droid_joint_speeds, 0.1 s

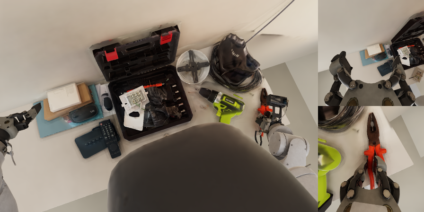R joints -118 -94 128 -121 -68 -5 52, 218 -466 19, 53 -24 -81, -48 -87 -6, 15. L joints 79 -53 -111 -125 37 -6 -75, 462 342 343, 79 -23 -57, -28 -96 -1, 121. Camera 170 12 1007, 23 -8 -97, -33 -94 0

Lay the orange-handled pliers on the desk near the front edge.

[0.01, -0.01, -0.01, -0.01, -0.01, 0.00, 0.00, 1.00, 0.00, 0.00, 0.00, 0.00, 0.00, 0.00, 0.00, 0.00]
